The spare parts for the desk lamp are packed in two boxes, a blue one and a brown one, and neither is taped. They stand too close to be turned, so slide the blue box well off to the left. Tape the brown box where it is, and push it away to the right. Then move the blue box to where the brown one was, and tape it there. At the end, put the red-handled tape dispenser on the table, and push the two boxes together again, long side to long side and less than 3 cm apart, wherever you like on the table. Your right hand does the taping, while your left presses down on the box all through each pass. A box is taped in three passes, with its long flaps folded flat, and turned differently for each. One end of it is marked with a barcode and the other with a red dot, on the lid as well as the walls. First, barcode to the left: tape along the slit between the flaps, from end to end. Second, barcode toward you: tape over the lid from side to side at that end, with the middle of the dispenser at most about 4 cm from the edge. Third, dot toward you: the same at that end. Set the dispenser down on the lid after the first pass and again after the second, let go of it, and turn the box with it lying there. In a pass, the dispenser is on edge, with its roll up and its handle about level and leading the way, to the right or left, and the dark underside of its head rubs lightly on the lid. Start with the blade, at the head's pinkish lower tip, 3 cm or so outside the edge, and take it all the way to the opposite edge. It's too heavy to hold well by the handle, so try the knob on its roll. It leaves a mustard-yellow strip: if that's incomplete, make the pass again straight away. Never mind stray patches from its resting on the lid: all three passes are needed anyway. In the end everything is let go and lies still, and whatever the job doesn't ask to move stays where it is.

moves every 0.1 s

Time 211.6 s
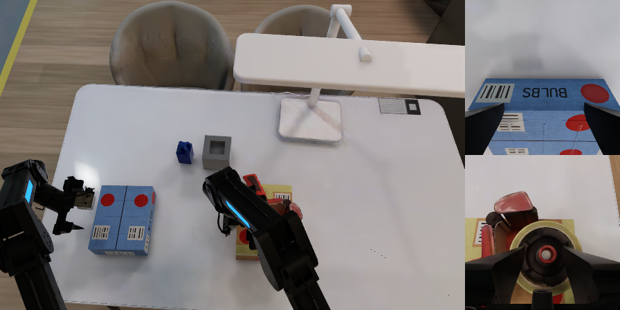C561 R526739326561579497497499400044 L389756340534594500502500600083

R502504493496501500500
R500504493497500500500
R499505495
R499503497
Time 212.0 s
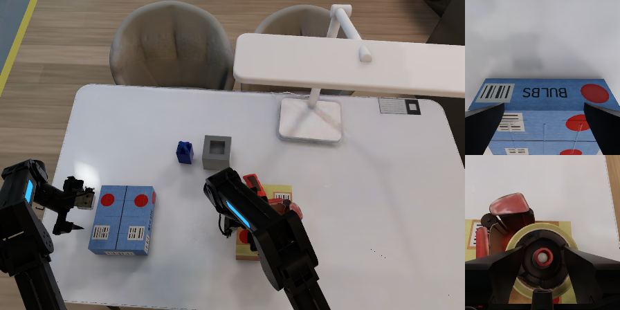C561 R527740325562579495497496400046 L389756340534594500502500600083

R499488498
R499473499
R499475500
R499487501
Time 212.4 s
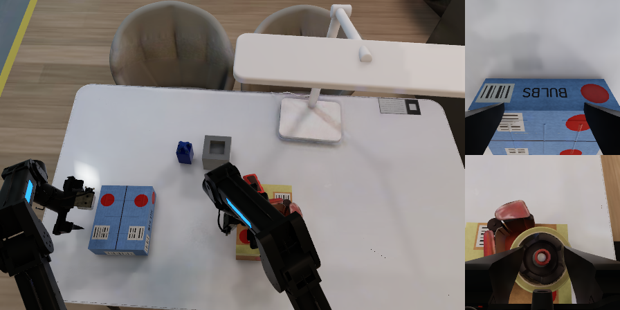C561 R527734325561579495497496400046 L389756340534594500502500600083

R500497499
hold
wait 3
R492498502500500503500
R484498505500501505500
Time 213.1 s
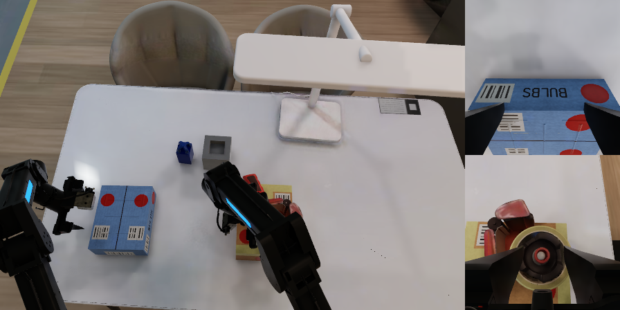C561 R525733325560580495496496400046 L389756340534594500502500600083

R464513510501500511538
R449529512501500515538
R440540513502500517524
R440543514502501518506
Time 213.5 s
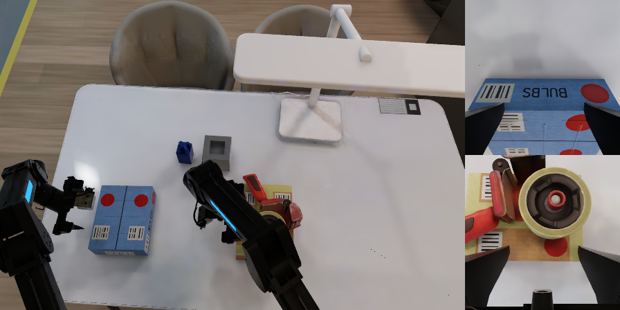C561 R505743330543590498497499400083 L389756340534594500502500600083

R457534510501501513500
R474523505500501507500
R490510501
R496504501
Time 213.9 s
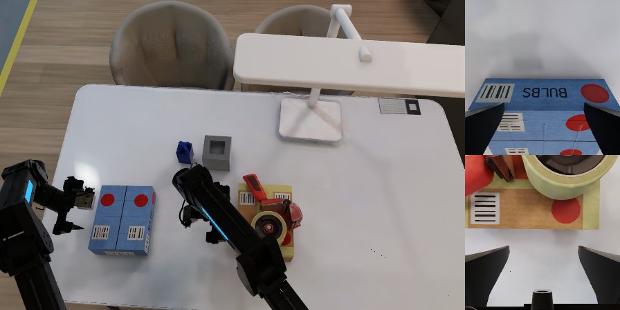C561 R496750332534594499497500400083 L389756340534594500502500600083

R498502501
R499503501
R499502501
R499501501
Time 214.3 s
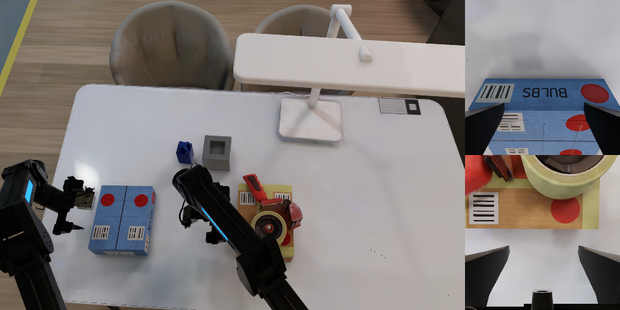C561 R496751332534594498497499400083 L389756340534594500502500600083

R499500502
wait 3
R501504500500500500500
R503508500
R506515500
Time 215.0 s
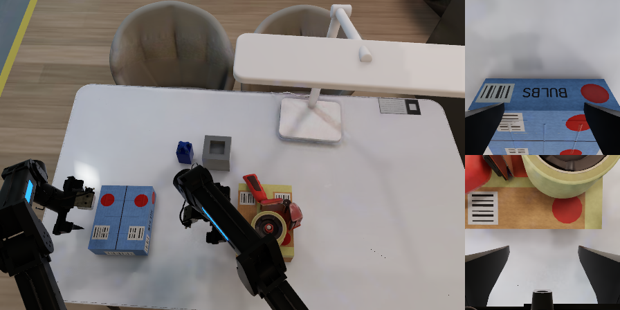C561 R497753332535594497496499400083 L389756340534594500502500600083

R508520499
R507517504502499502500 L501506500
R507512506503499502500 L502513501
R517507504 L507521501
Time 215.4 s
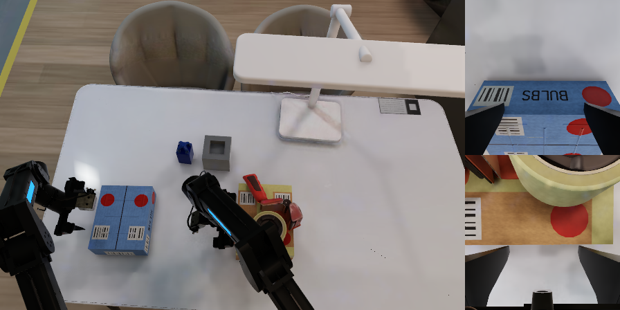C561 R501761331534594497496498400083 L390759340534594500502500600083

R525502502 L511525501
R538497502 L521516501
R556497502 L529508501
R568497503501501496500 L541500503
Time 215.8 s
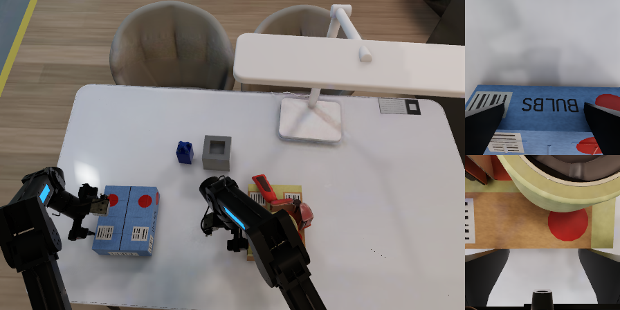C561 R512762330529596497497498400083 L398766338533594498502502600083

R571496503502500495500 L552497504
R568496501502499495500 L560497503
R566496501502499495500 L562497503
R565495501502499495500 L562497503502499498500
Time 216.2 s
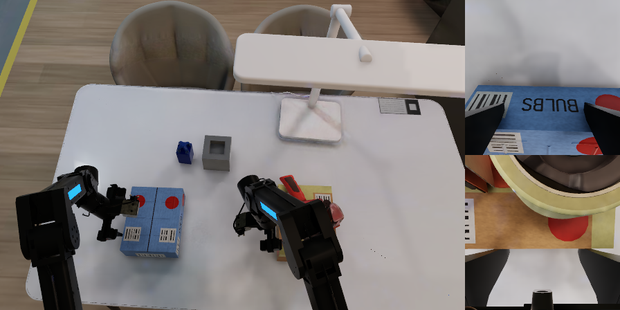C561 R534762330529596498496499400083 L420766338532595497504502600083

R567495500501499495500 L561496504502498498500
R568496499501499495500 L562497503502498497500
R568496499501499495500 L563497502502498497500
R568496498500499495500 L563496502502499497500
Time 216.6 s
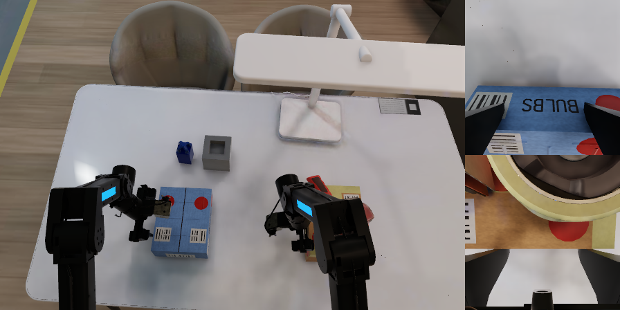C561 R555762330529596498496499400083 L442766338531595497504502600083

R567495497500499495500 L564496502502499497500
R567495497500499495500 L563496502502498497500
R567495497500499494500 L563496502501498497500
R561495497500499494500 L563496501501498497500
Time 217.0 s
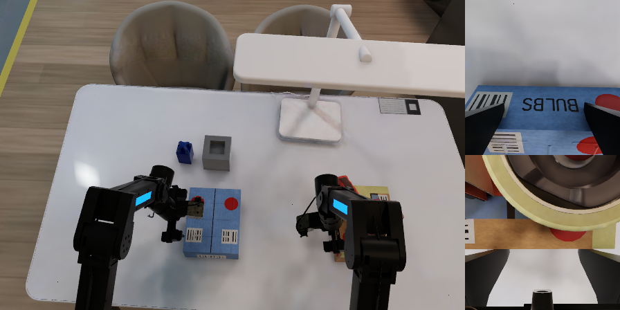C561 R577763329529596498497499400083 L465765337531595497504501600083

R555494497500499495500 L563497502501499498500
R540494497500499495500 L563499501
R529495498500499495500 L562499500
R517495499500500496500 L556498499
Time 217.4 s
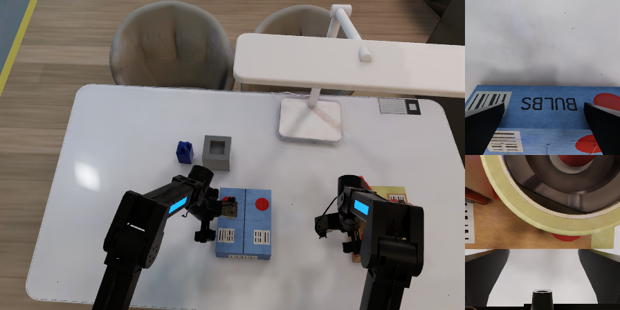C561 R588763329529596498498499400083 L488765337531595498505501600083

R511495499500500496500 L550498499
R505495499500501496500 L534499501
R500495499500501496500 L521499502
R501495499500500496500 L509499503
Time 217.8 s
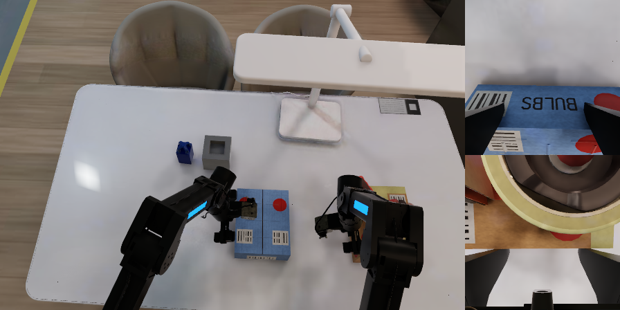C561 R588762329531595498497499400083 L499765337531595497504502600083

R502495500500500497500 L505499503
R502496500 L500499504
R503495500 L495499504
R495490505502502500500 L492490501504503496500
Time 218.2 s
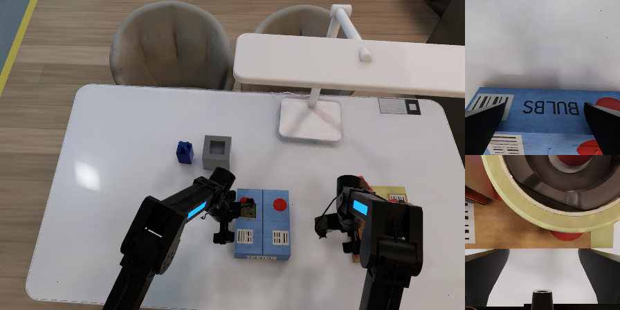C561 R588762329531595498497499400083 L497766336530595497503502600083

R488486509503503502500 L493478500506506495500
R471484525509507512460 L501463492516519489460
R457486536514510521460 L505456481525530485460
R449490545516513528460 L509465467533538482460
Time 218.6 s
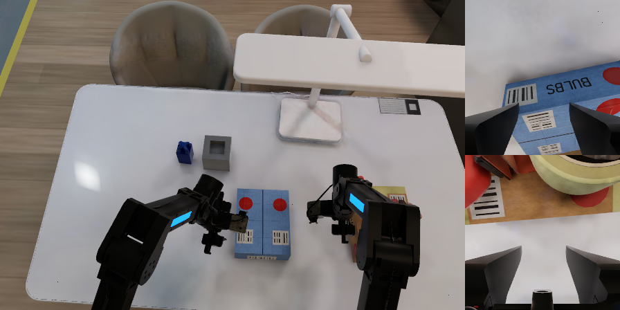C561 R577757339516598508487510401045 L495755327541591505527483595044

R448493549515514530460 L514474460538542481460
R447496549512514533462 L516489454541543482463
R446497546509513534478 L516495456543542483479
R446496546507511535500 L518505467541536485500
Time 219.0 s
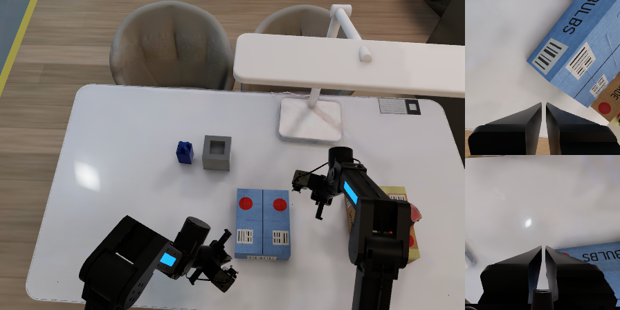C561 R558755358479595523464514408000 L498754307562577516560440553000

R446495546505510535500 L520512477538531486500
R449499540503507532500 L519511492526519490500
R452503533501505528500 L517504503516510493500
R465507519499502518500 L513496508509504495500
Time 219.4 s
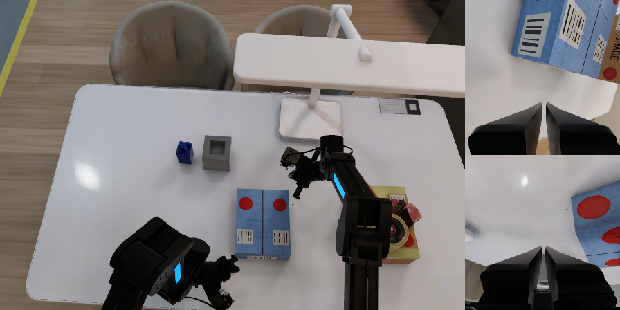C561 R541756373450581529453502412000 L504760303572566521563425521000

R477509508499501509500 L506496504504502497500
R489505503500500504500 L503496502
R494501502 L502496502
R497498502 L502496501
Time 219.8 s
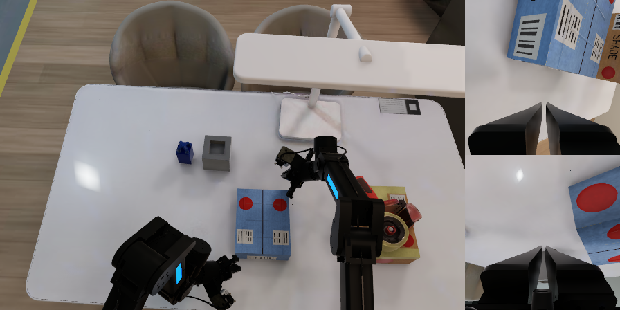C561 R537758374447580528452499412000 L504760303573565521563424519000

R497498502 L502496501
R497499501 L501497501
R497499501 L501498501
R498499501
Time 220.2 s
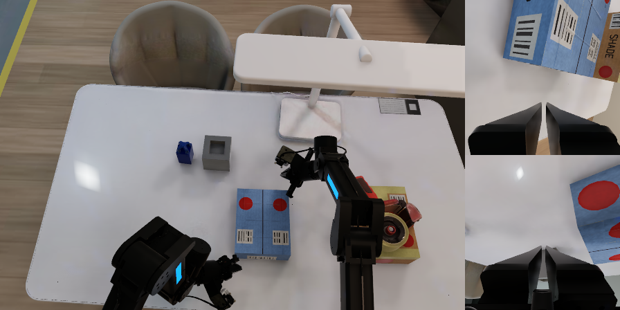C561 R536757374446579529452499412000 L505759303574564521562423518000

hold
hold
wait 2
R493507501 L505505505
R486514502 L511510509
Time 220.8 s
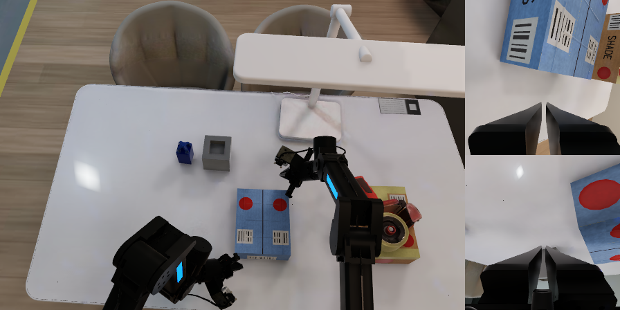C561 R535759374445578529452499412000 L506759305574563522561423517000

R480518502 L513515509
R480518503 L512517508
R490510498 L506512510
R499504491 L501507511498498502500
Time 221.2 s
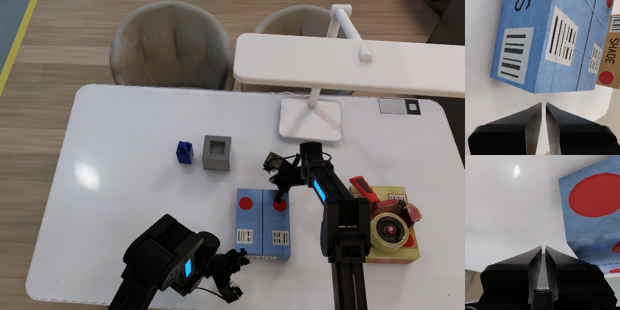C561 R528765372444578527453498412000 L511763310575563521561422516000

R511499486 L492504513
R520496485 L485505514
R527499480 L481504515
R530501476 L478504520
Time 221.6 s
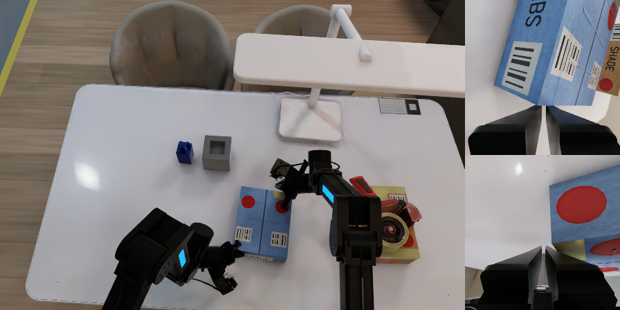C561 R534763366443577530452499412000 L506763315575563521560422518000

R529503469 L477504524
R527505462498500498500 L478503526
R523507457497500497500 L482503529
R519508454496500497500 L485503532
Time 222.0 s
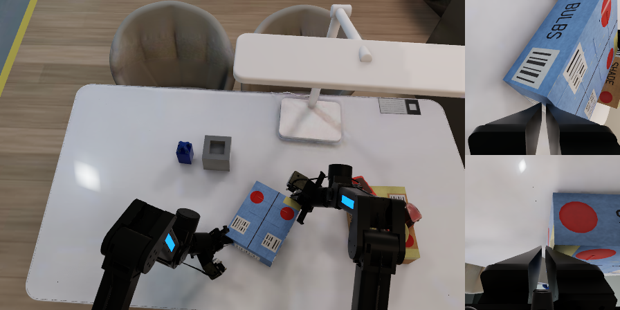C561 R544762355444576533451501413000 L498764325574564522561423519000

R514508454496500498500 L490503535
R509506456497499499500 L495502534
R503502461 L502501531
R500499465 L506501529
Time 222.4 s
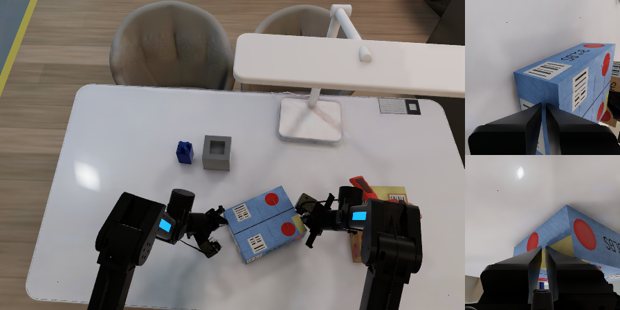C561 R549765338446579530450498413000 L495764340573564523561423518000

R496497470 L509502525
R494496473 L510503521
R492496479 L511503516
R491496483 L511503512
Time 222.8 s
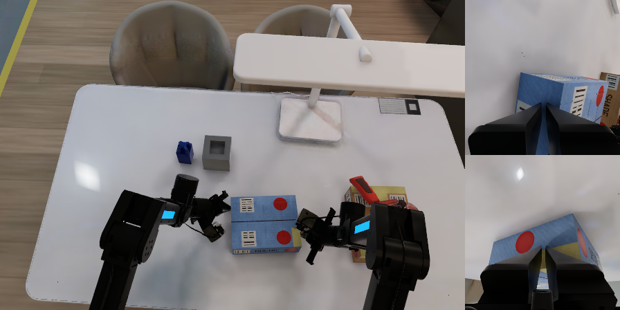C561 R548765328446579529451498413000 L498764350573564523561423518000

R493496491 L508504503
R495496498 L506504497
R502495500 L501504495
R507495499 L496504495
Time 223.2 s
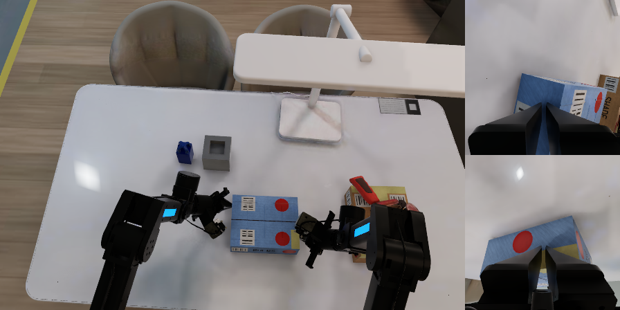C561 R548765326445579529451499413000 L498764352574564523561423518000

R514489497501499500500 L490500496496500499500
R520483495 L484496497493497499500
R533471494499497489540 L484492500480488496500
R542462491498495480540 L487491501469480493500
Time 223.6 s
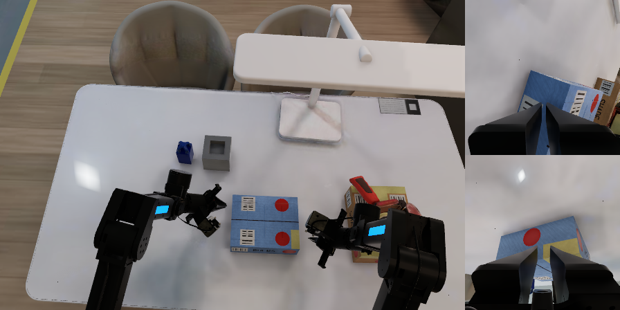C561 R557757325451582529453503412020 L493762351574564520556424534000

R550457492495491468535 L491494499458473491500
R553457493493489462516 L494495499453470491500
R554457492489488460505 L495496499451468491500
R553456491487487460500 L495499497450468492500
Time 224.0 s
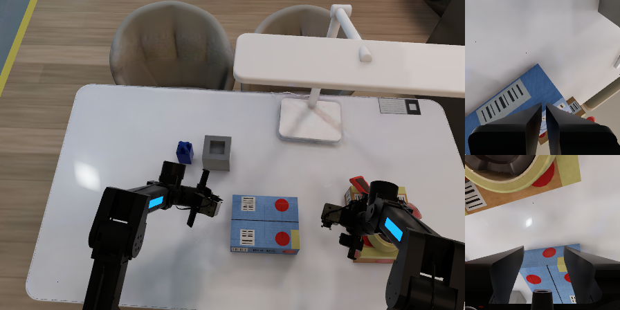C561 R577741326489597520470516406045 L490759353576563514525452584000

R554455490484487461500 L494500496449468492500
R555454490482486462500 L494498497449468493500
R550465490482487465500 L494497499449469493500
R544475490482488468500 L494497499448469494500
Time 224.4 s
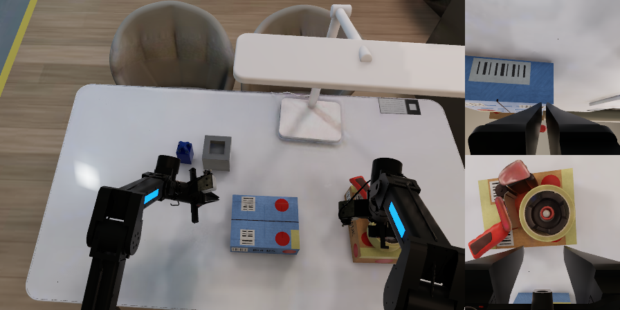C561 R597726326533594505492509401045 L488757353579561507484509598000

R529501492486492480500 L494498498448469495500
R517519495492496489500 L495497498448470495500
R508522497496498495500 L496497499449470495500
R505516499499499497500 L495497499448471496500
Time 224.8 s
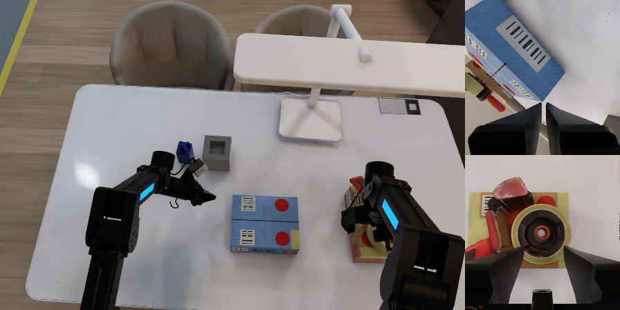C561 R601733324544590499498500400045 L486755353582557500455565561000

R504506499 L495497500450472497500
R503501498 L494496500452474497500
R502498498 L493495502465481498500
R502498498 L492495502477488499500
